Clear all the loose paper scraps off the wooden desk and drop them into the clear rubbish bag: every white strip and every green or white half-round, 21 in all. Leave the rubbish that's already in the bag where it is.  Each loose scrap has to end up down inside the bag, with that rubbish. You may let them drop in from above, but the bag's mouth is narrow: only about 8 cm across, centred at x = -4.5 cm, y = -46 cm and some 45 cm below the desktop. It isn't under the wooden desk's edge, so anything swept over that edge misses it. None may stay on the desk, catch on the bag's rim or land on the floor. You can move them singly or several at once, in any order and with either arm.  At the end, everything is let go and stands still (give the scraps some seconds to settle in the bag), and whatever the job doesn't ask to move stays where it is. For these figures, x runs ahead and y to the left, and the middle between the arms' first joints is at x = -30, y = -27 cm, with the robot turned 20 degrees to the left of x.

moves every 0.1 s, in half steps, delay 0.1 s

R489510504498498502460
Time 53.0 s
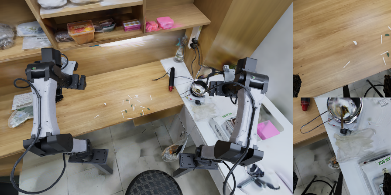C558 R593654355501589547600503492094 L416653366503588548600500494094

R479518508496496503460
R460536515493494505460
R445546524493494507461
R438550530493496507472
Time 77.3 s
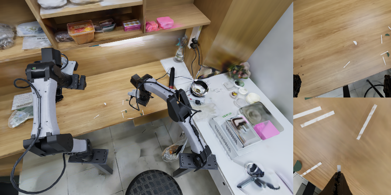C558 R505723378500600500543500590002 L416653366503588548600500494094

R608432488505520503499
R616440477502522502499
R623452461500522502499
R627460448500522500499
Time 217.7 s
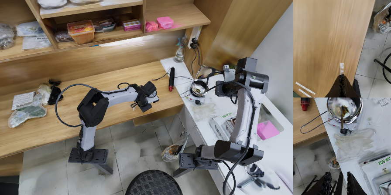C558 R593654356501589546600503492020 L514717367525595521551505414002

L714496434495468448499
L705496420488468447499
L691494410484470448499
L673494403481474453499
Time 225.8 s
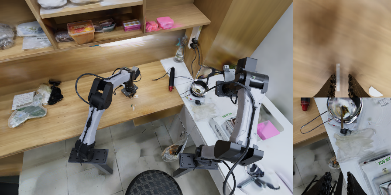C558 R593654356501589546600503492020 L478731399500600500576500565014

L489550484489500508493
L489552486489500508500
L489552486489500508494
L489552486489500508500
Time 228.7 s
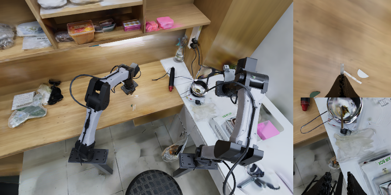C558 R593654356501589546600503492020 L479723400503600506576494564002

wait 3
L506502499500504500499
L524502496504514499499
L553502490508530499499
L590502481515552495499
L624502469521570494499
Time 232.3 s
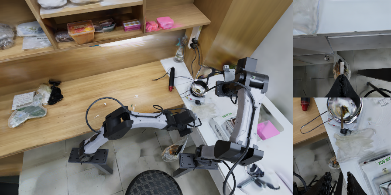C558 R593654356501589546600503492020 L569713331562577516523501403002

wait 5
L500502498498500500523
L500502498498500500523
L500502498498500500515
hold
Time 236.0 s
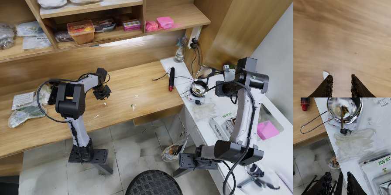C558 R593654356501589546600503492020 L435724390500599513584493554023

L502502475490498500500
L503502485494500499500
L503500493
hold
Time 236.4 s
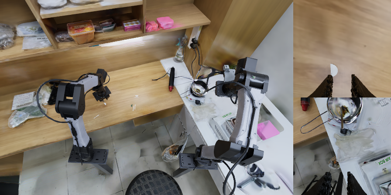C558 R593654356501589546600503492020 L434724387500600508583496556023

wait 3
L499520496494500501500
L498538490488500502500
L499548486484500503500
L497560482482500503500
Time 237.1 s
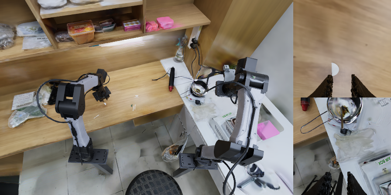C558 R593654356501589546600503492020 L434724387500600507583496556023

L496562480480500502500
L496560480482500501500
L497552484484500503500
L499550484484500503500
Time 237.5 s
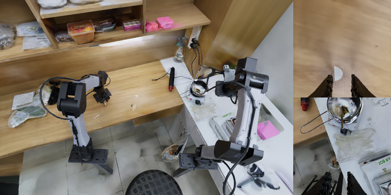C558 R593654356501589546600503492020 L434729385499600502583500556023

L499548486484500503500
L497548486486500503500
L497542486486500503493
L498540488488500502493
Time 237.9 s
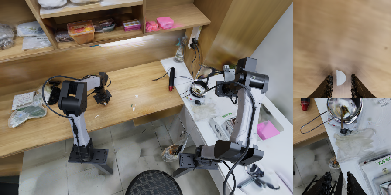C558 R593654356501589546600503492020 L434731384499600499583501556021

L498540488488500502489
L496540487488500502493
L496540487486500503487
L496542487486500503491
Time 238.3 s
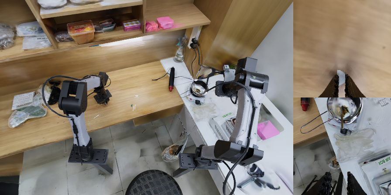C558 R593654356501589546600503492020 L435731384500600499583501556008

L499528492492500501493
L499514496496500503493
L499492504504500501493
L500472512510500500493
L499450518518500499493
L500430524524500498493
L500442520520500498493
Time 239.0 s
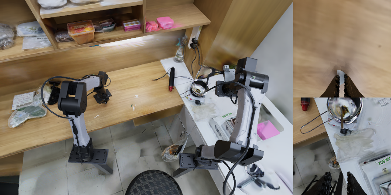C558 R593654356501589546600503492020 L435727386500600505583497556008

L501468514512500500493
L499492506
L499498504
L499496504
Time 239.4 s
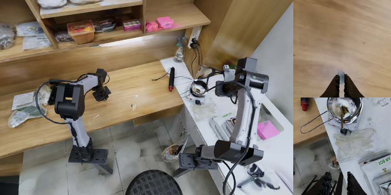C558 R593654356501589546600503492020 L435723387501600509583494556008

L499498504
L497498505
L497498505
L499498504
L499498504
L499498504
L499498504
L499498504
L499498504
L499498504
L507498507502504500493
L529498515504514501493
L564498525510530500493
L609498539516548499493
L649498550522566498493
L687500553528580497493
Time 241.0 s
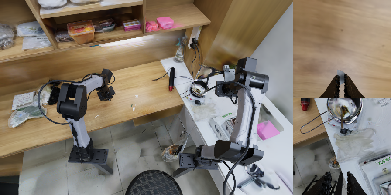C558 R593654356501589546600503492020 L449721389503599514592491539008

L719508539530590497493
L745510514532600496493
L767508490536606495493
L779504459539608491493
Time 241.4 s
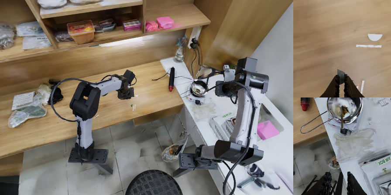C558 R593654356501589546600503492020 L487721389515596523598487488008

L784500428541608489493
L776500397542606486493
L761498371542602484493
L739496353541596480493
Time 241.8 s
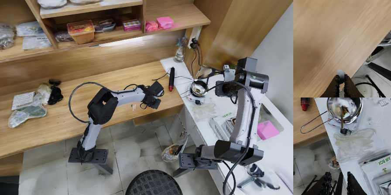C558 R593654356501589546600503492020 L531720368535590524574488434008

L710496346537588479493
L680496351535578479493
L647496367531566480493
L613498396525550481493
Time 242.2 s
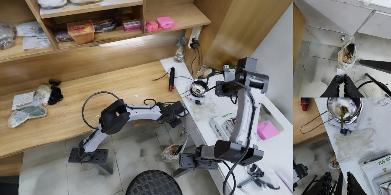C558 R593654356501589546600503492020 L559719339552584517538495408008

L580500439518534485493
L556504482512518488493
L538506509510508490493
L531508513507506493493
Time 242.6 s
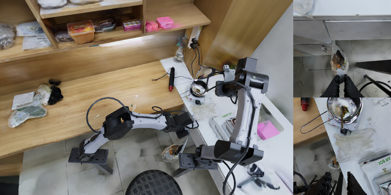C558 R593654356501589546600503492020 L566718329557581514525499403008

L529510513507504493493
L528510511505504493493
L526510511505504493493
L522508510503502493493
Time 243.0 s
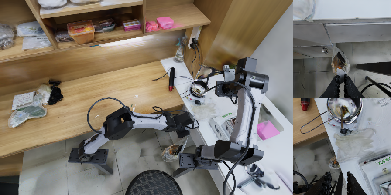C558 R593654356501589546600503492020 L567719330558580514524500403008

L514504508
L509496506
L507494505
L502496502
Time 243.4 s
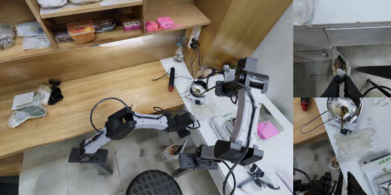C558 R593654356501589546600503492020 L569719331560579515524501403008

hold
L497504496
L497504496
L497504496
L497504496
L497504496
L497504496
L498504498
L498504498
L498504498500502502514
L498504498500500502511
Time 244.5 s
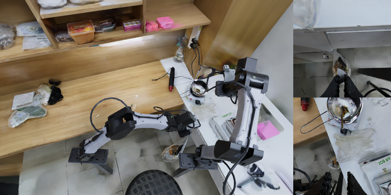C558 R593654356501589546600503492020 L570719331561578515524501403010

L498502498500500502508
L498504498
L498504498
L498502498
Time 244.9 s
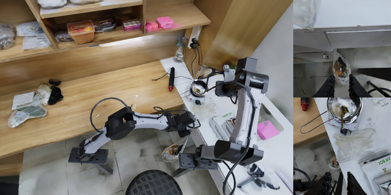C558 R593654356501589546600503492020 L570719331560578515524501403019

L498502498
hold
hold
L491500508
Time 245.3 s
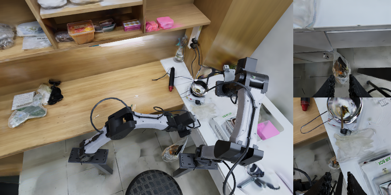C558 R593654356501589546600503492020 L570719331560578515524501403019

L474500535503496506500
L445500575504492509500
L404498621507486515500
L360496658508482521500
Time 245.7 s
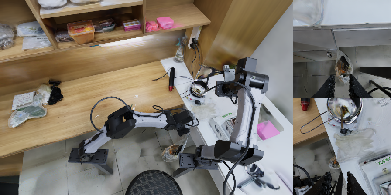C558 R593654356501589546600503492020 L565722339556581518527503404019

L322476673508480523500
L296448672510480523500
L272440656510482523500
L246450632507482525500
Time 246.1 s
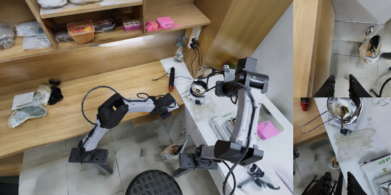C558 R593654356501589546600503492020 L533723370540588528542510410019

L221468598501484530500
L210480561496484533500
L209486523492486532500
L223488486487486529500
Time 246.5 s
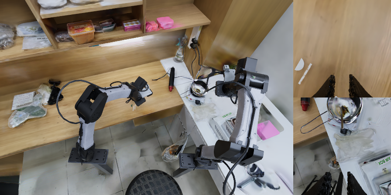C558 R593654356501589546600503492020 L485722387520593531554516417019

L243490451484488525500
L271494424482490522500
L301498402479492518500
L334502392478494514500
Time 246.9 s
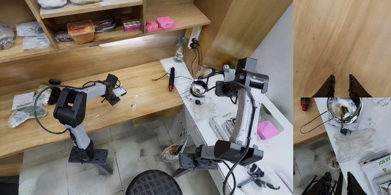C558 R593654356501589546600503492020 L445723382505597524563515424019

L368504390480496512500
L400504396481498508500
L431502411485502505500
L457498433489502504500
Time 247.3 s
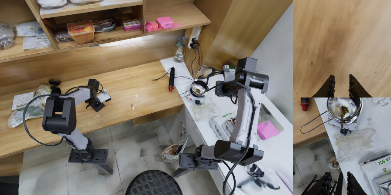C558 R593654356501589546600503492020 L425724369500599516567512427019

L481496451492504501500
L495494462494504501500
L496494466
L496494468
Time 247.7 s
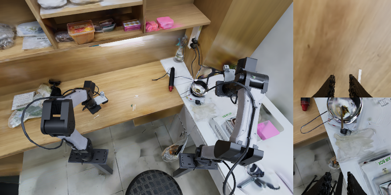C558 R593654356501589546600503492020 L423725367499599515566511426019

L496494468
L496494468
L497494474
L499498484
